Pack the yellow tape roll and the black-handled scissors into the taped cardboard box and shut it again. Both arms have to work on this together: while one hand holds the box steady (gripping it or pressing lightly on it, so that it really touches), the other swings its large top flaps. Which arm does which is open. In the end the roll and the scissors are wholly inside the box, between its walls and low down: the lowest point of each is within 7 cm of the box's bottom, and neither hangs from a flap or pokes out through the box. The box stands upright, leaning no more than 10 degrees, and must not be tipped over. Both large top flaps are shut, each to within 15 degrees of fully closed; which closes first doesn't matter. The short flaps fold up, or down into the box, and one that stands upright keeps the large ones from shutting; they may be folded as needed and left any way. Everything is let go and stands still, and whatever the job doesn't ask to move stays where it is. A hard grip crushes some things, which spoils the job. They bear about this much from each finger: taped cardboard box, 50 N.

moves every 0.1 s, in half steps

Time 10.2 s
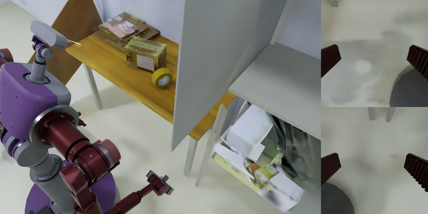C551 R511867384523594524575498434092e441763296 L350867505524594525576498435093e274757426 E500542

R508498485500504500500e499496490 B500500503
R519492437503518503500e495484461 L507498496
R548476382507536502500e495468425 L506498495
R573454329508548501500e497448391
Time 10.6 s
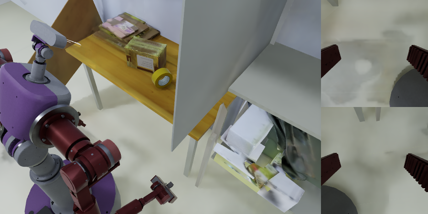C551 R519862368527593524562502421092e441758287 L350867505524594525576498435093e274757425 E500542

R595422299511556498500e503426370
R613386292514558495500e509404359
R619348305518554490500e518384359
R618316340521548487500e527366367
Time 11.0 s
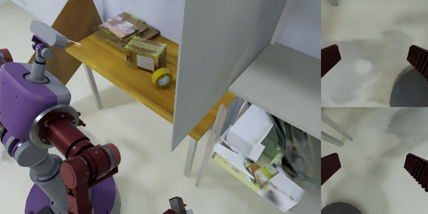C551 R544835329541589522524513404092e445738260 L350867505524594525576498435093e274757425 E500542

R605300389523540487500e540356382
R587298445526528490500e550352403
R564310494526516493500e557358426
R539336532524510497500e558374448
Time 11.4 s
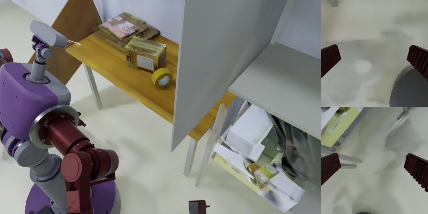C551 R562793320551580530505532405092e455710241 L350867505524594525576498435093e274757425 E500542

R517372552523504501500e553396466
R503412551517500504500e542422481
R494454532508500503500e526454490
R494486511e507482496
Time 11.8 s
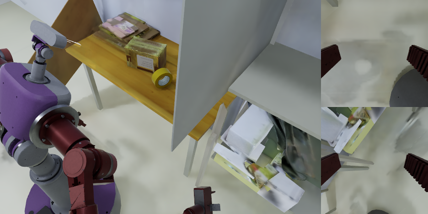C551 R564776329551577538504542409092e463696237 L350867505524594525576498435093e274757425 E500542

R494502500
R495504497
R495504497
R496504498
R496502498
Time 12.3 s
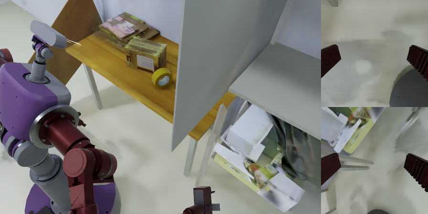C551 R564776329551577538504542409092e463696237 L350867505524594525576498435093e274757425 E500542

R499502499
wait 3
L512496505501502499500e504504504
L551480519502506493500e514510519
L601458536504514486500e526520538
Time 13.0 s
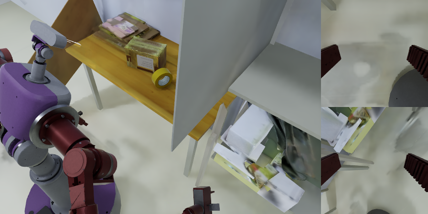C551 R564776329551577538504542409092e463696237 L357864507528593525573496432093e277759428 E500542

L650432552508522479500e542528559
L687402561513528475500e555532577
L717370562516534473500e569532594
L739336556519542467500e581528610
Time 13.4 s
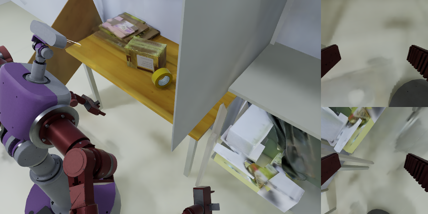C551 R564776330551577538504542409092e463696237 L399841518551583524554491417093e288765444 E500542

L745306543523550466500e590520623
L741280522528554468500e599506634
L728258496533558468500e604490640
L706246471539564471500e608472644
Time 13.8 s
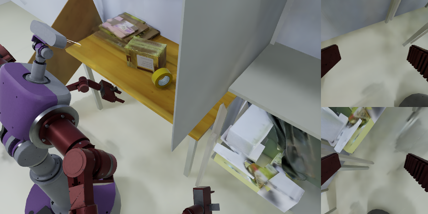C551 R564776330550577538504542409092e463696237 L437809519570570514537482409093e302767463 E500542

L500500500500500500500
L500500500500500500500
L509496498477486499500
L510496496492496497500
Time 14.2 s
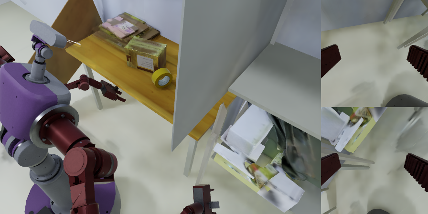C551 R564776331550577539505542410092e464696237 L436811519569571513541476412093e303766466 E500542

L499504498
hold
hold
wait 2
L492500491
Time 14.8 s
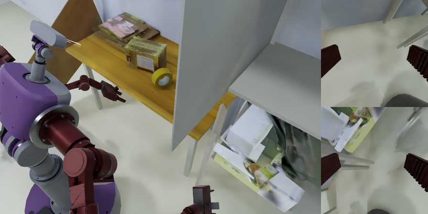C551 R563776331550577539505542410092e463696237 L436811519569571512540476412093e303766466 E500542

L484500482
L480500477
L480500477
L480500477
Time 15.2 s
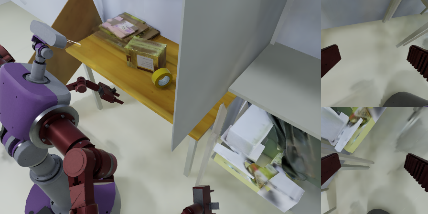C551 R563776331550577539505542410092e463696237 L432811515569571513540476412093e299766462 E500542

L480500477
L480500477
L488502486
L490500485
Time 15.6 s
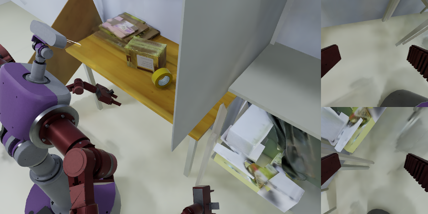C551 R563776331550577539505542410092e463696237 L429811511569571513540476412093e295766459 E500542

L484498482
L480498477
L480498477
L480498477
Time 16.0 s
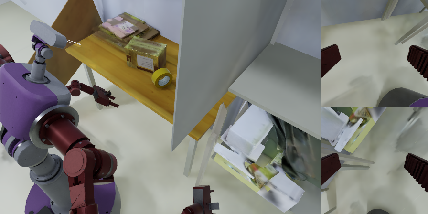C551 R563776331550577539505542410092e463696237 L425810507569571513540476412093e291766455 E500542

L480498477
L480498477
L488500486
L488496486
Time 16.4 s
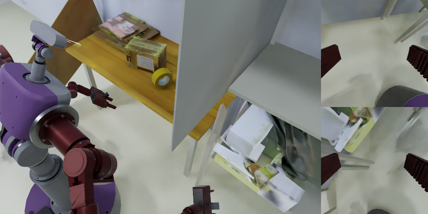C551 R563776331550577539505542410092e463696237 L422809503569571513540476412093e288765452 E500542

L484492482
L482492479
L482494479
L483494478
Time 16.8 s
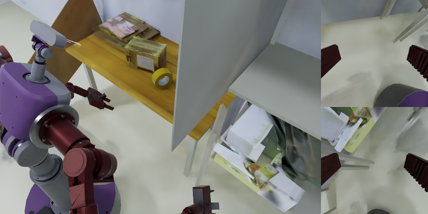C551 R563776330550577539505542410092e463696237 L418808499569571513540476412093e284764448 E500542

L483492478
L484492482
L488496486
L489490488
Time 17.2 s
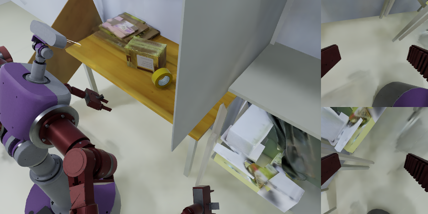C551 R563776330550577539505542410092e463696237 L415806495569571513540476412093e281763445 E500542

L489480488
L489476488
L488478486
L488478486
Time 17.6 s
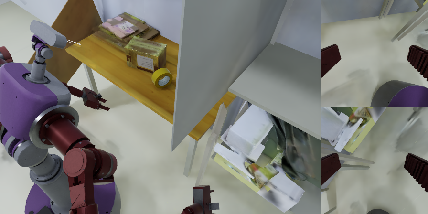C551 R563776330550577539505542410092e463696237 L413801493569571513540476412093e279762443 E500542

L488478486
L491480489
L495490494
hold
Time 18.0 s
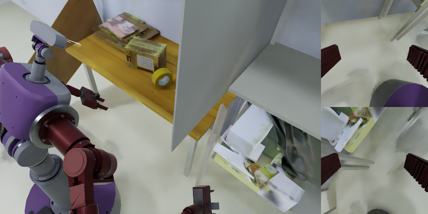C551 R563776330550577539505542410092e463696237 L411798491569571512540476412093e278762442 E500542

hold
hold
L507496496500502500500e505502503
L526484488504508499500e518506511
L554466474510516496500e533512522
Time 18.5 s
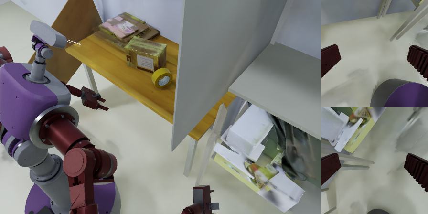C551 R563776331550577539505542410092e463696237 L415796489570571511537478410093e281763444 E500542

L578448461516522494500e550516533
L597432447522528491500e567518543
L611416435529534491500e583518552
L617402421535540491500e598514563
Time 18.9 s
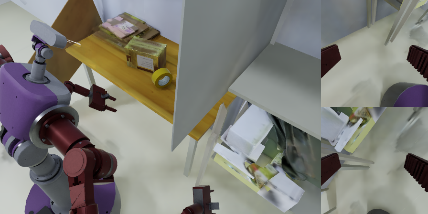C551 R563776331550577539505542410092e463696237 L435781477575565507514494401093e295766453 E500542

L614392408542544490500e610508568
L609384397549546489500e618498574
L598382387556548488500e627486578
L583386382563548487500e631472579
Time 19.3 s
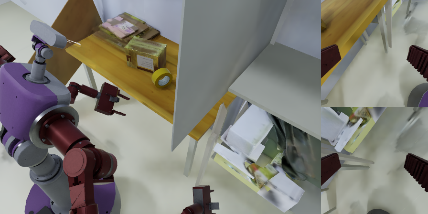C551 R563776331550577539505542410092e463696237 L457759454582558502480532407093e320764469 E500542

L566396378569546487500e635458578
L550408379576546487500e635442575
L534422387580544485500e634428571
L519440398583540486500e629416562
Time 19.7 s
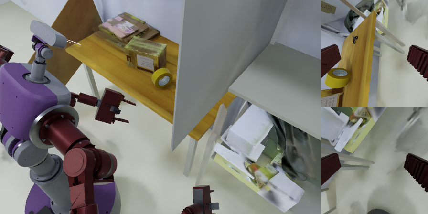C551 R563776331550577539505542410092e463696237 L466741429587548504460577450093e348752484 E500542

L510456411587536484500e624406553
L500472428589532483500e615396546
L494486447589528483500e604392536
L492496467587524484500e592390526
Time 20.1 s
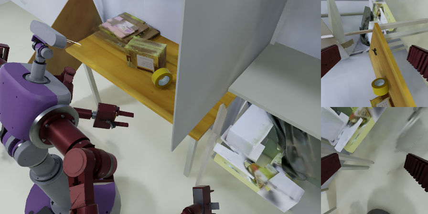C551 R563776331550577539505542410092e463696237 L466737415594533510465592517093e370731493 E500542

L492504485583520483500e582392518
L493508501580516483500e569394512
L493508514576514484500e558402505
L496506522566512484500e547410502
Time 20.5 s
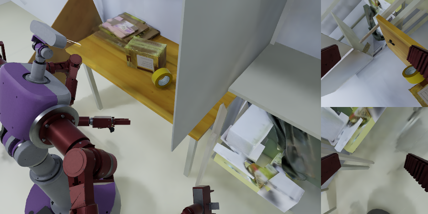C551 R563776331550577539505542410092e463696237 L464739416598515513480570568093e384710495 E500542

L498506528559510485500e538420498
L499502530550506488500e530432495
L500500527539504490500e522446494
L500500518529504493500e514462495
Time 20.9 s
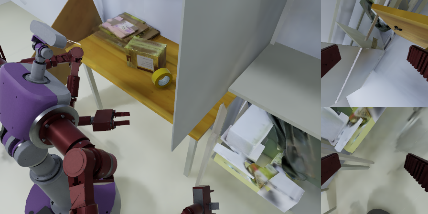C551 R563776331550577539505542410092e463696237 L464739422599503511488545589093e390697495 E500542

L502498511517502495500e509478498
L501498504506500498500e503492500
hold
hold
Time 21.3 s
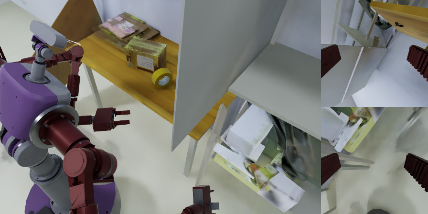C551 R563776331550577539505542410092e463696237 L464739423599501511489541591093e391695495 E500542

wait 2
B501505501
B502510501
B503514501
B504518501
B504519500
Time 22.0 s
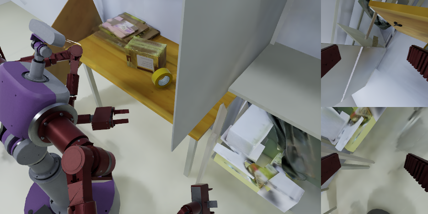C551 R561776333550577539505542410092e461696239 L462739425599501511489541591093e389695497 E500542

B504519500
B504519500
B505519501
B505519501
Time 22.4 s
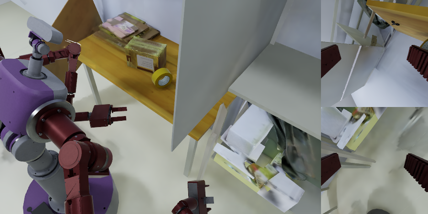C551 R558776337550577539505542410092e458696243 L459739429599501511489541591093e386695501 E500542

B505520500
B505520501
B505520501
B505519501
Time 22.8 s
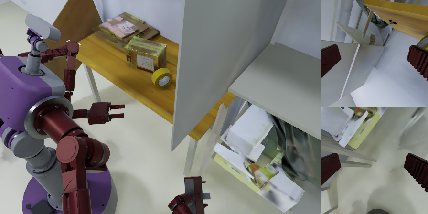C551 R555776341550577539505542410092e455696248 L456739433599501511489541591093e383695505 E500542

B505519501
B505519500
B504519501
B504520501
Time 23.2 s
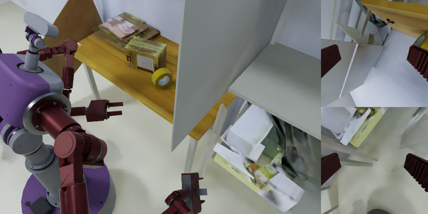C551 R552776345550577539505542410092e452696252 L453739437599501511489541591093e380695509 E500542

B504520500
B505520500
B505519501
B505519501
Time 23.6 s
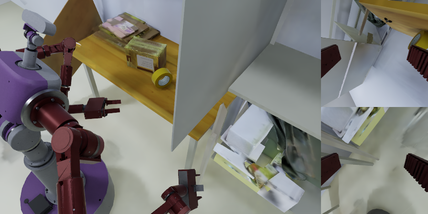C551 R549776350550577539505542410092e449696256 L449739442599501511489541591093e376695513 E500542

B505519501
B505519501
B505519501
B505519501
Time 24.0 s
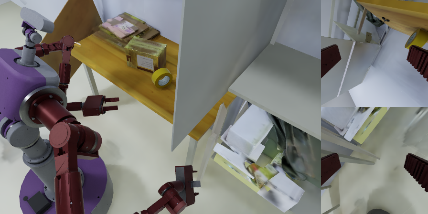C551 R546776354550577539505542410092e446696260 L446739446599501511489541591093e373695517 E500542

B505519501
B505520500
B505520500
B505520501
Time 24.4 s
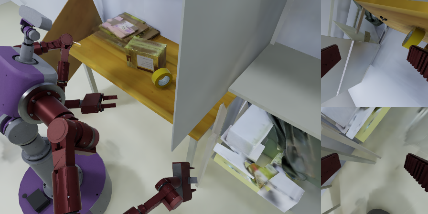C551 R543776358550577539505542410092e444696264 L443739450599501512489541591093e370695521 E500542

B504520500
B504519501
B504519501
B505519501
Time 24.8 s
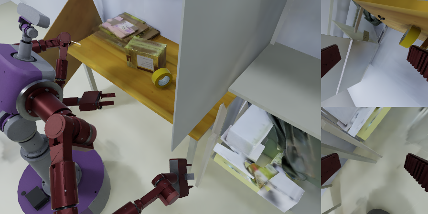C551 R540776362550577539505542410092e440696268 L440739454599501512489541591093e367695525 E500542

B505519501
B505519500
B505519500
B505519501
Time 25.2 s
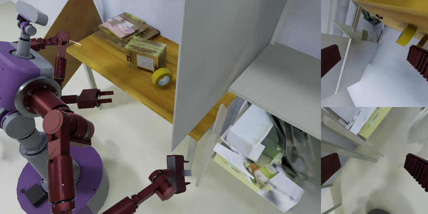C551 R537776366550577539505542410092e438696272 L437739458599501512489541591093e364695529 E500542

B505520501
B505520500
B505520500
B505519501
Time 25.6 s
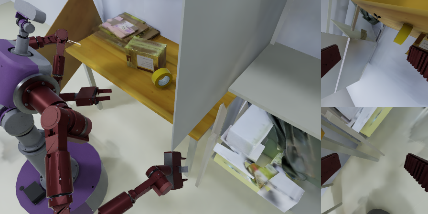C551 R534776371550577539505542410092e435696276 L434739462599501512489541591093e360695533 E500542

B505519501
B505519501
B504519501
B504519500
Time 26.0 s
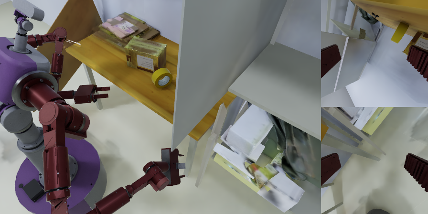C551 R531776375550577539505542410092e432696281 L431739466599501512489541591093e357695537 E500542

B504519500
B505519501
B505520501
B505520501
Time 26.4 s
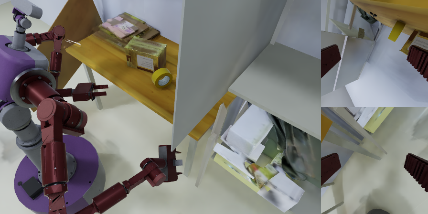C551 R528776379550577539505542410092e429696285 L428739470599501512489541591093e354695541 E500542

B505520500
B505520500
B505519501
B505519501
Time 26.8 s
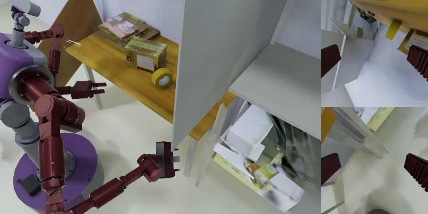C551 R525776383550577539506542410092e426696289 L424739475599501512489541591093e351695546 E500542

B505519501
B505519500
B505519500
B505519501
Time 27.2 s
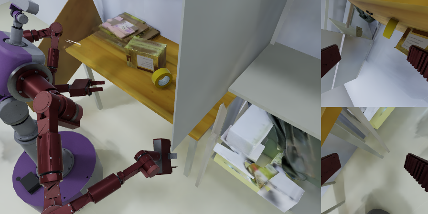C551 R522776387550577539506542410092e423696293 L421739479599501512488541591093e348695550 E500542

B504519501
B504520500
B504520501
B505520501
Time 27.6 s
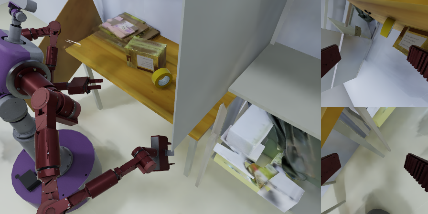C551 R519776391550577539506542410092e420696297 L418739483599501512488541591093e344695554 E500542

B505520501
B505519501
B505519500
B505519500
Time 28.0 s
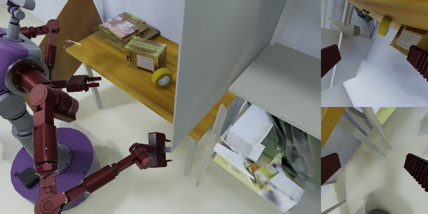C551 R516776396550577539506542410092e417696301 L415739487599501512488541591093e341695558 E500542

B505519501
B505519501
B505519501
B505519501
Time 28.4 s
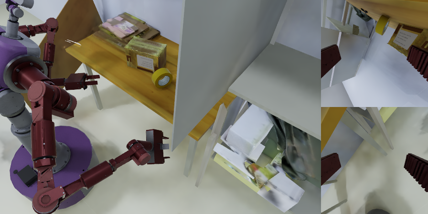C551 R513776400550577539506542410092e414696305 L412739491599501512488541591093e338695562 E500542

B505519500
B505520500
B504520501
B504520501
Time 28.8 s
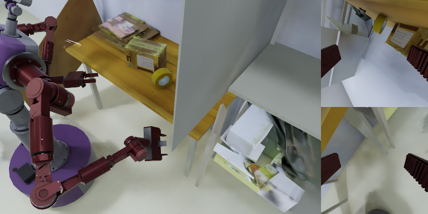C551 R509776404550577539506542410092e411696309 L409739495599501512488541591093e335695566 E500542

B504519500
B505519500
B505519501
B504514501
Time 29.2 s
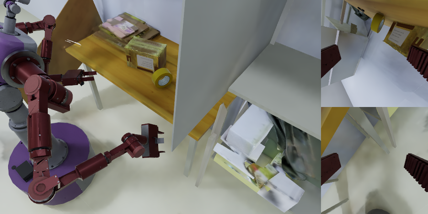C551 R506776408550577539506542410092e408696313 L405739499599501512488541591093e332695569 E500542

B503510500
B502505500
hold
hold
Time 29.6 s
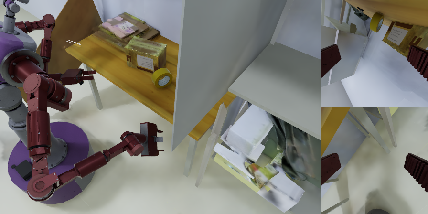C551 R505776410550577539506542410092e407695315 L404739500599501513488541591093e331695571 E500542

hold
R503496500e504494499
R516482500497500500500e520482499
R534462503494500500500e543468501
R550444510492502497500e565454505
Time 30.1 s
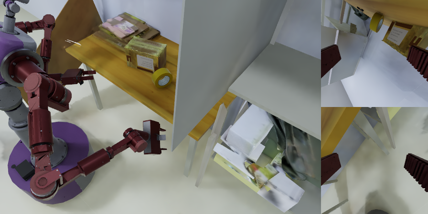C551 R511770409551578537505540408092e413691315 L404739500599501512488541591093e331695571 E500542

R559428523490502495500e583444514
R565414545490500495500e600436525
R564404572490500495500e618430539
R555400601493500495500e627430557
